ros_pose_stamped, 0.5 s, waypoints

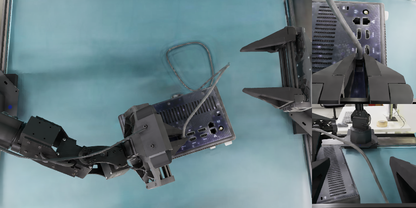R 2 -181 303, 1 100 2, 100 -1 1, 71. L -112 -55 225, 23 -81 -55, -95 -30 4, 8. Camera -167 -1 808, 21 -1 -98, -2 -100 0
right_pose: {position: {x: 0.0024, y: -0.1808, z: 0.3034}, orientation: {x: -0.498, y: -0.494, z: -0.509, w: 0.499}}
right_gripper: {position: 0.0714}
left_pose: {position: {x: -0.1120, y: -0.0551, z: 0.2253}, orientation: {x: 0.713, y: -0.514, z: 0.374, w: 0.295}}
left_gripper: {position: 0.0075}

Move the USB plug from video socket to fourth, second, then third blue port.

right_pose: {position: {x: 0.0024, y: -0.1807, z: 0.3029}, orientation: {x: -0.498, y: -0.494, z: -0.509, w: 0.499}}
left_pose: {position: {x: -0.1117, y: -0.0548, z: 0.2262}, orientation: {x: 0.721, y: -0.505, z: 0.353, w: 0.316}}
left_gripper: {position: 0.0217}
